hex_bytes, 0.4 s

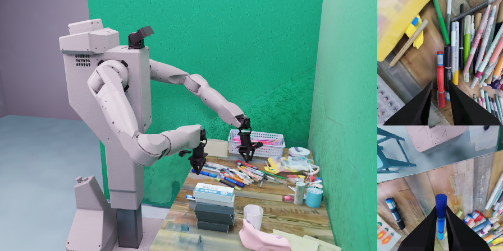R 49 833 1585, 1 100 0, 46 -1 89, 17. L 341 852 1769, 18 96 -21, -74 -1 -68, 33. Base. Head 0 60. Camera 898, 0 34 94, 100 0 0

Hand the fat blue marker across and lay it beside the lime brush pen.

82075CA4F85A821826E2481E7C87E28207F88029F0800800800800800
